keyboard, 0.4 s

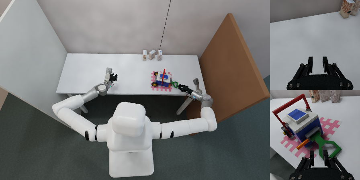R 424 1169 656, -65 32 69, 76 29 58, 21. L -177 1105 734, 26 43 87, 96 0 -29, 23. Camera 1245, 1 89 46, 100 -1 0

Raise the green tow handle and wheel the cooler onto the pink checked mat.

-
